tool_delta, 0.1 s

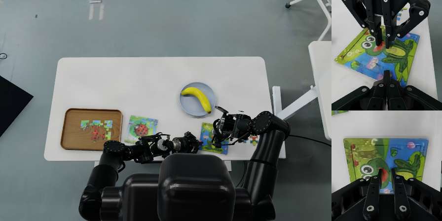R 263 1281 287, 0 100 0, -17 0 -99, 20. L 178 1278 260, 79 59 18, 23 0 -97, 0. Camera 1296, 0 95 32, 100 0 0

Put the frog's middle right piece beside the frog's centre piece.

R500500500500500500501 L488498499501496499500
